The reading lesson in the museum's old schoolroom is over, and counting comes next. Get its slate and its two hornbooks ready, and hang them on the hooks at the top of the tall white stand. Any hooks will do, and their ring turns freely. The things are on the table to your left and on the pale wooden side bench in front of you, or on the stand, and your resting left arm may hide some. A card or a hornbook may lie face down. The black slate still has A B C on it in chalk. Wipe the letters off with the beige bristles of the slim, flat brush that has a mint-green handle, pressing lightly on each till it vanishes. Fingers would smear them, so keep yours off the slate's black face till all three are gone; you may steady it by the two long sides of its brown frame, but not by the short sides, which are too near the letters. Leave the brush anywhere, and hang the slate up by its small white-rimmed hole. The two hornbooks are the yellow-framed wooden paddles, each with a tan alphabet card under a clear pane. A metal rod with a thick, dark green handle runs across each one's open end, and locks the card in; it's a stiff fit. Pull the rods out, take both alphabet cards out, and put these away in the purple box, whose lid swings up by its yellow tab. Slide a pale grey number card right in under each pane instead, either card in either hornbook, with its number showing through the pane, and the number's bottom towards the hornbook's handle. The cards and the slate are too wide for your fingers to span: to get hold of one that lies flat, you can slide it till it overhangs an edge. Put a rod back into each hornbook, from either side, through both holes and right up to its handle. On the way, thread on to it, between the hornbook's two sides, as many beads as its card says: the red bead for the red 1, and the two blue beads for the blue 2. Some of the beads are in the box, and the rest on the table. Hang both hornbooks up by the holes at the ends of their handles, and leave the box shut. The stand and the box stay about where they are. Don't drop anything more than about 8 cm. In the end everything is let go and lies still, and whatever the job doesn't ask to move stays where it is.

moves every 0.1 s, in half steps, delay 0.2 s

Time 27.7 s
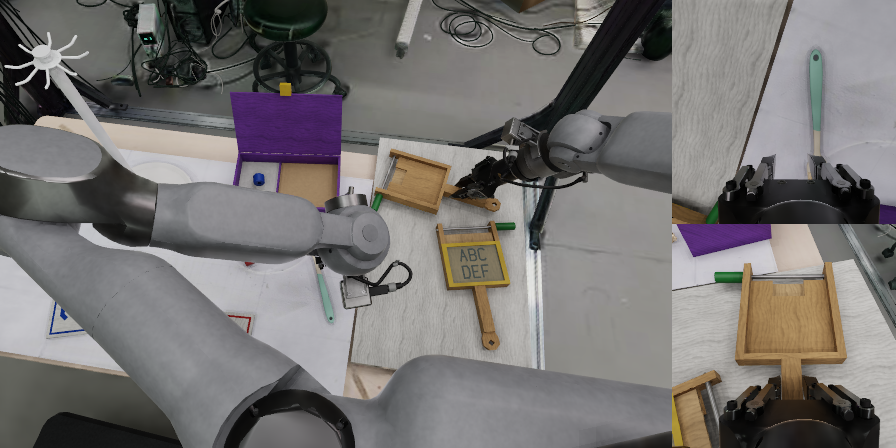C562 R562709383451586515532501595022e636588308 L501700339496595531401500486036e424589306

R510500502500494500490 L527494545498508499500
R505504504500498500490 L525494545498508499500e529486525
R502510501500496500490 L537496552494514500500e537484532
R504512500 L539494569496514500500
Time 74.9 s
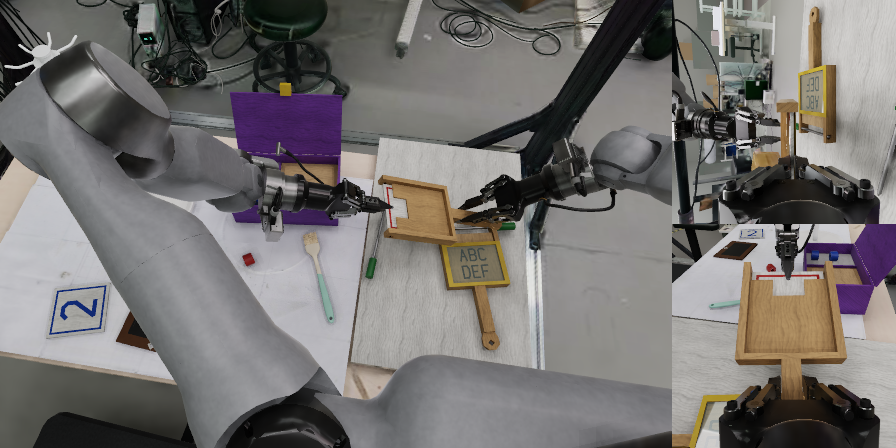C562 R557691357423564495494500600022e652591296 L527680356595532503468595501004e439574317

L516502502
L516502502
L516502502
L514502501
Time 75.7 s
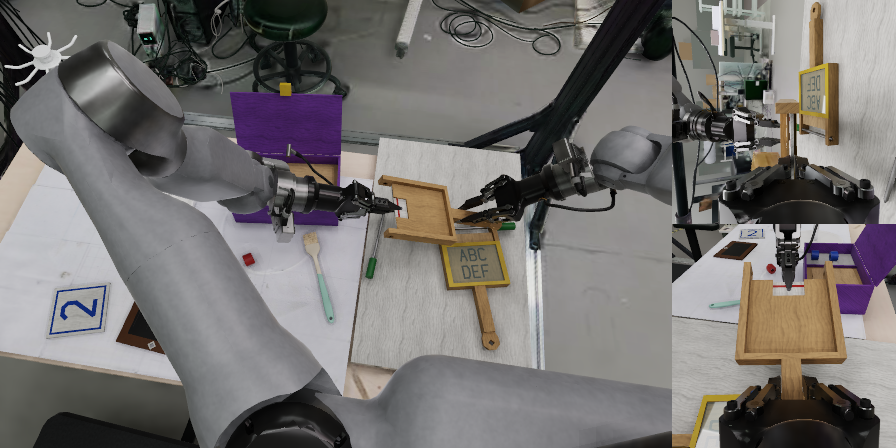C562 R557691357423564495494500600022e652591296 L531681356595532503468595501004e441575319

L504498501
L504498501
L504498501
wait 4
L502498501500500500518
L502498501500500500518
L500500500499500502513
L496502500
L494502500
L492506499
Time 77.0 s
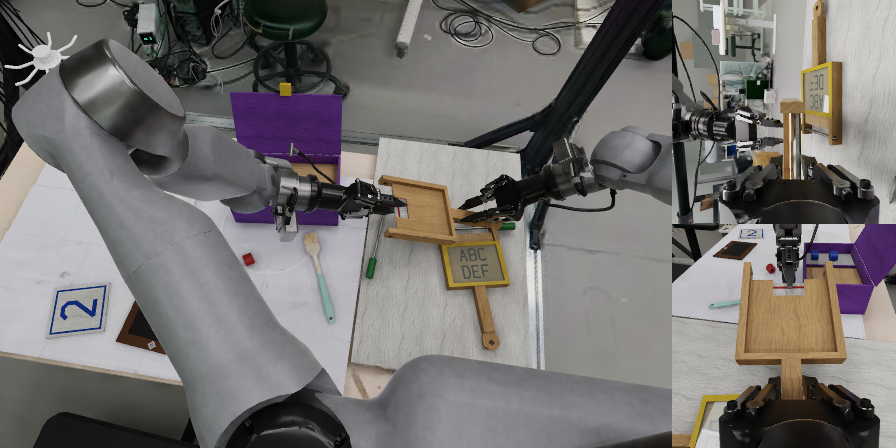C562 R557691357423564495494500600022e652591296 L532680356595532504468595501020e442575319

L492506499
L463496496
L436488494501502503500
L420484496
L446492500
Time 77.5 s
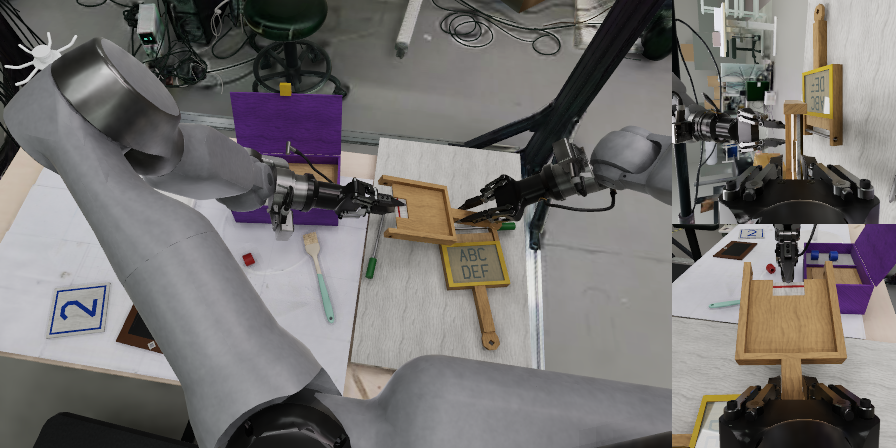C562 R557691357423564495494500600022e652591296 L529679355595532503468595501020e440573318

L445504497508506512517
L431508490513514520517
L435506500510510517511
R512510524498508488490 L446512500512510518500
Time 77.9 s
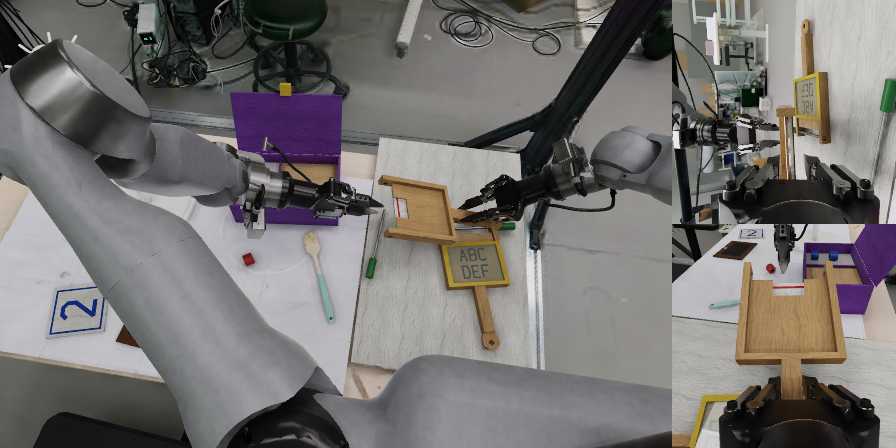C562 R557691357423564495494500600022e652591296 L518677353593536500464593506030e436570313

R525522551497516480490 L445520493515516521500
R521510549500514485490 L457514496510512517500
R526512549500516483490 L455516499512510518500
R530520559498520478490 L447522494517516522500
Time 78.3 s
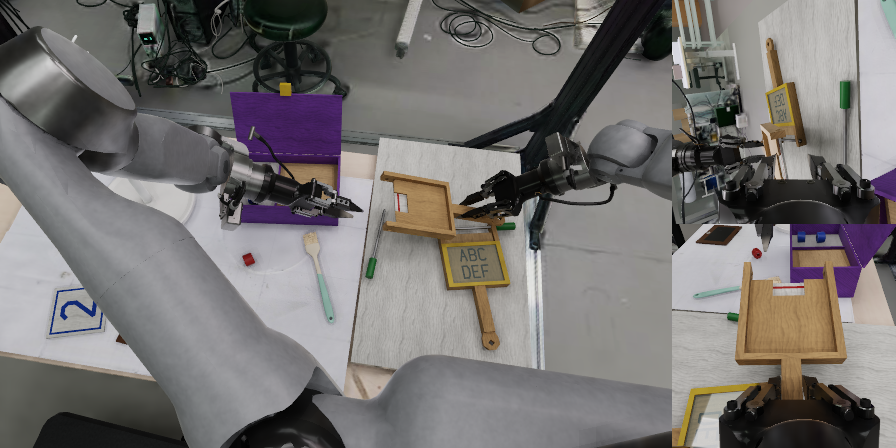C562 R559694362429570499500502600022e650590298 L508679352588547495455587519036e436565311

R520512547500514485490e490502509 L459516494510512517500e515478500
R523512550500514485490e490506509 L459514494510512517500e517476500
R531522558499520480490 L447520492515516521500
R521514549500514485490 L457516494510510517500
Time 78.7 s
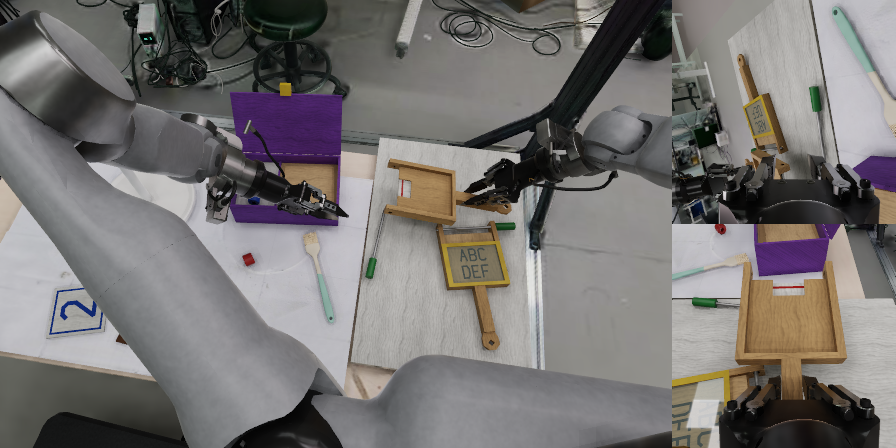C562 R564698372439579505512503599022e647588300 L501682351581558492447579531036e438561310

R514522536500510489490 L455516493512512518500
R520538536501512487490 L442520490516518524500
R514548519499506491490 L437520490517518526500
R506546507 L437520490519520527500
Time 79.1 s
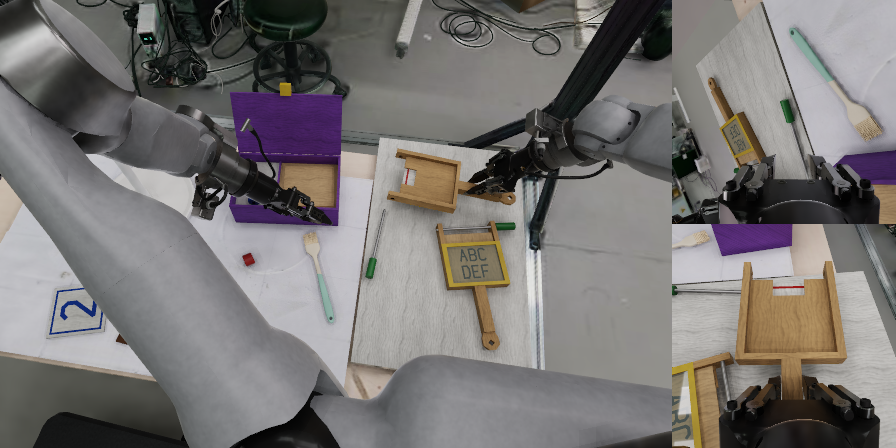C562 R567703381449585510522501598022e643590304 L493685349572569490442568545036e440556309

R505528504e500526500 L436522487517520526500
R506510502e506516496 L438520488517518526500
R502496505 L436520487517520526500
R505496504 L439518486517520526500e529470497
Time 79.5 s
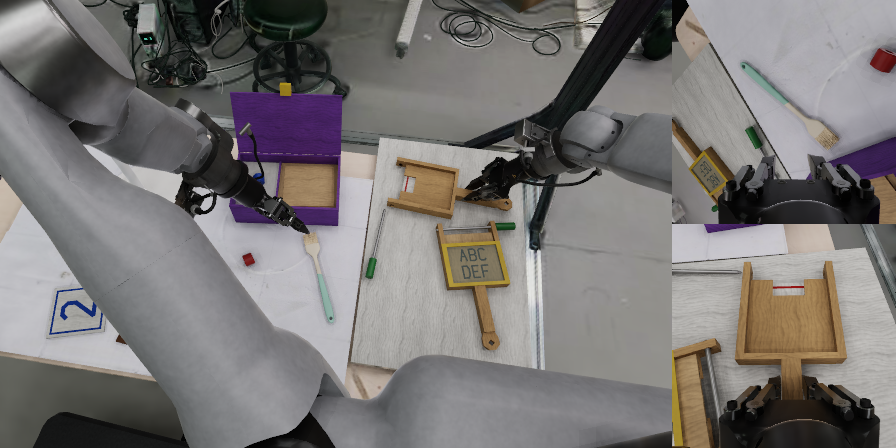C562 R568711382451587510523501597022e641594306 L482689348556582491439549563036e443550307

R505498504 L436520487517518526500e529472499
R505498504 L436520483517520526500
R503498503 L441518485516518524500
R503498503 L451514487513514520500
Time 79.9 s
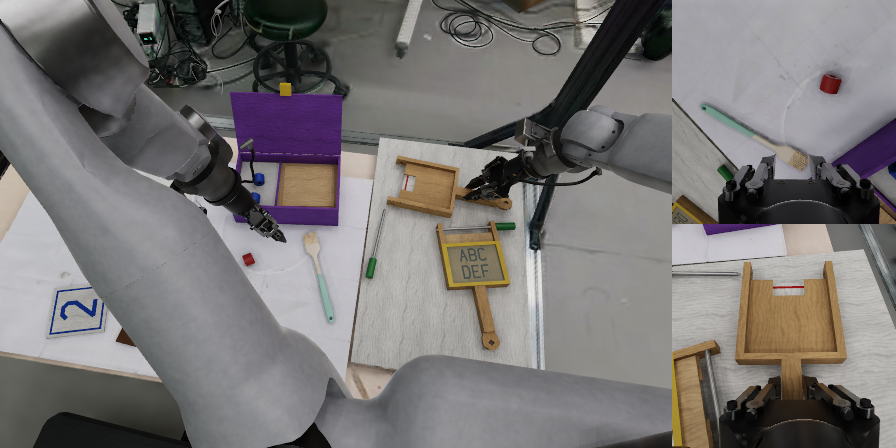C562 R568710382451587511523501597022e641595305 L470694346539592496443527577036e448545307

R503498503 L460512488511510515500
R503498503 L473506491505506509500
R503498503 L475506492503504508500
R503498503 L473506498506506511500
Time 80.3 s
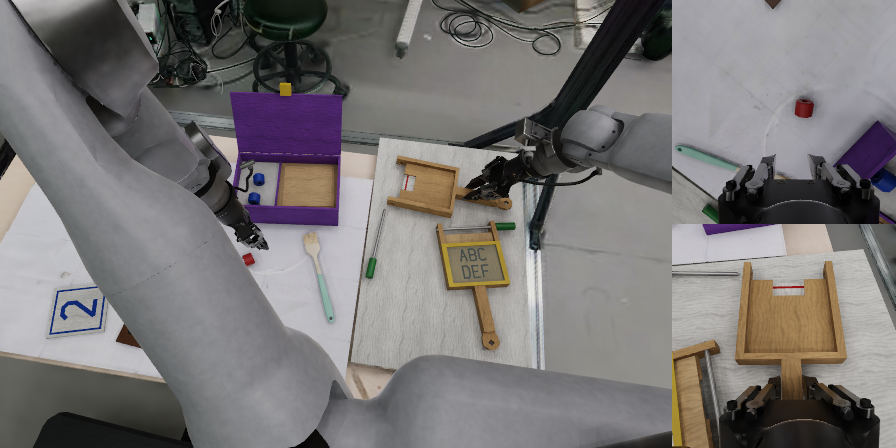C562 R568710382451587511523501597022e641595305 L463696344528596502449513585036e451542306

L473506493504506510500
L476504495503506508500
L477504497504504506500
L478504496504504506500
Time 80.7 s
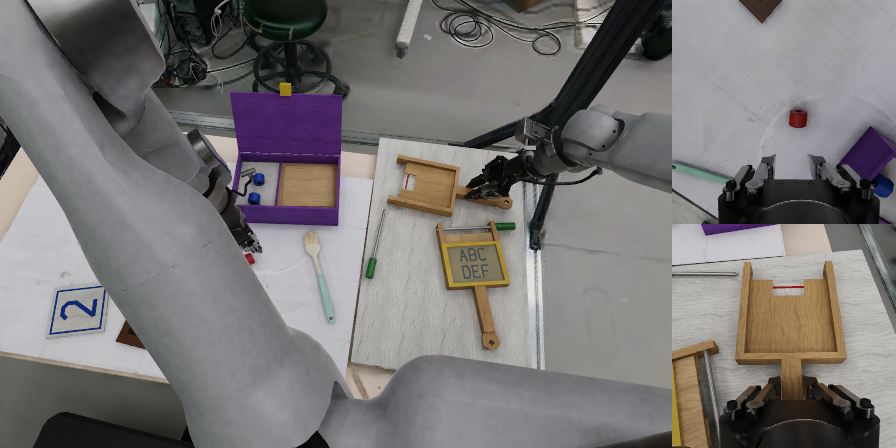C562 R568710383451587511523501597022e641595305 L460698343523597504452507587036e452541306

L478504496503504508500
L480504496503502508500
L484502496
L489502496
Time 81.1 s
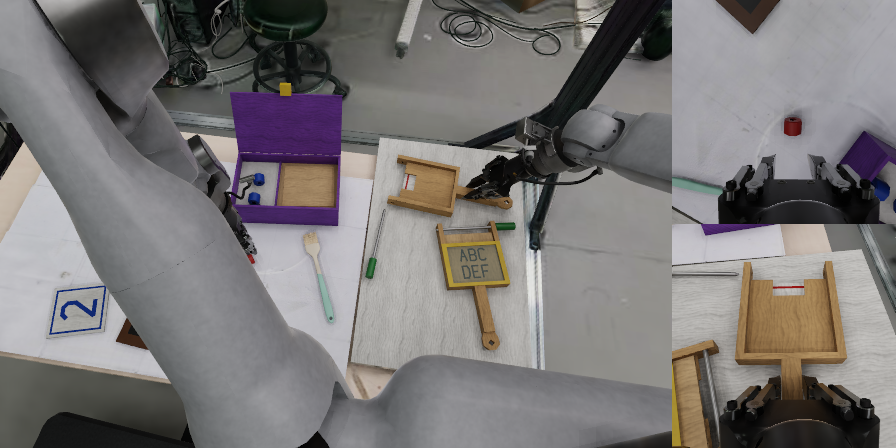C562 R568710383451587511523501597022e641595305 L457698343519598506454503589036e453541306

L489500500
L489500500
L489500500
L489500500
L489500500
L493500501
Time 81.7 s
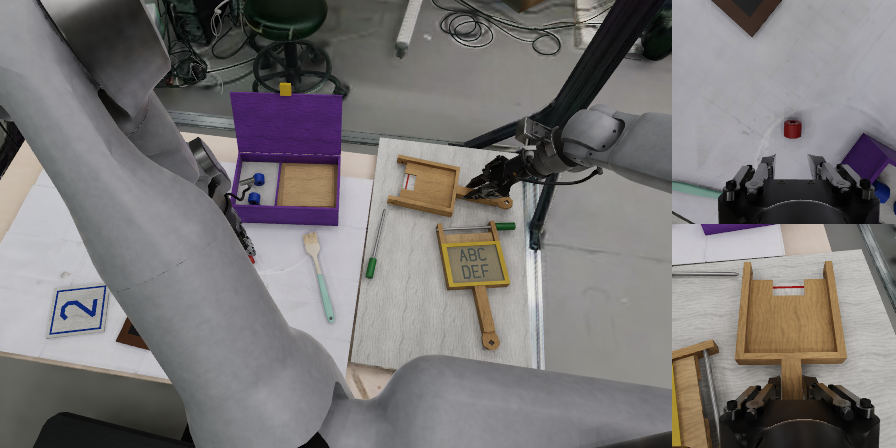C562 R568710383451587511523501597022e641595305 L457699342518598507455503589036e453540306

L495500502
hold
hold
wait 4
L491524496500506500500
